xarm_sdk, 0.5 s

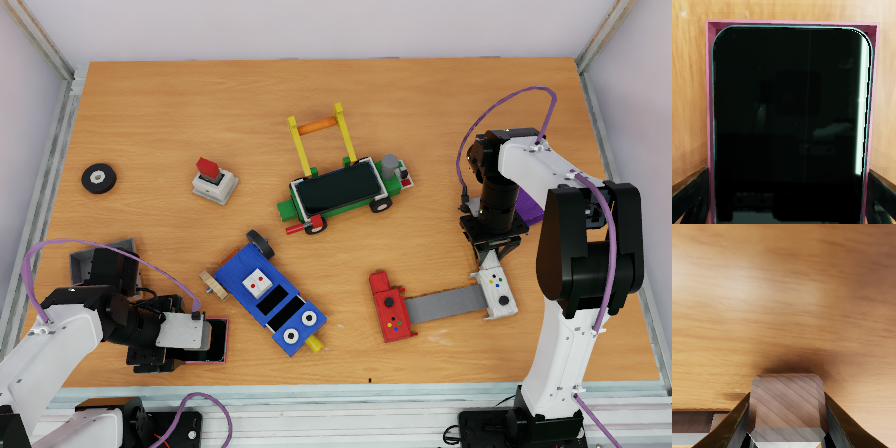R 298 -292 18, -41 -9 -91, 21 -98 0, 32. L 152 259 17, 1 -33 -95, -100 0 -1, 75. Camera 0 -3 863, 40 -1 -92, -1 -100 1
right.set_servo_cartesian([298.1, -292.2, 18.3, -179.9, 24.9, 12.0])
right.set_gripper_position(292)
left.set_servo_cartesian([151.9, 258.5, 16.6, -179.6, -19.0, -90.0])
left.set_gripper_position(694)

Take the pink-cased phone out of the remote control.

right.set_servo_cartesian([298.0, -292.1, 18.3, -179.9, 25.0, 11.9])
right.set_gripper_position(159)
left.set_servo_cartesian([148.2, 260.5, 12.7, -179.7, -18.4, -90.1])
left.set_gripper_position(850)
